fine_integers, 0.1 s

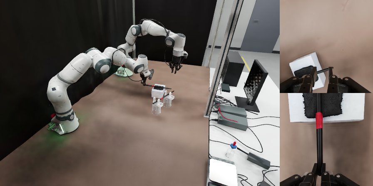R 356 189 99, -5 31 -95, 5 -95 -31, 11. L 633 265 248, -7 5 -100, 95 -32 -8, 27. Camera 838 -1166 854, -31 80 -52, 93 37 0
35591,18907,9863,-28232,-818,647,1083,63291,26473,24830,-24851,-17870,349,2698

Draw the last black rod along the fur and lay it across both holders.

33133,19039,9739,-28182,-700,1258,5,63303,26468,24815,-24854,-17869,321,2691
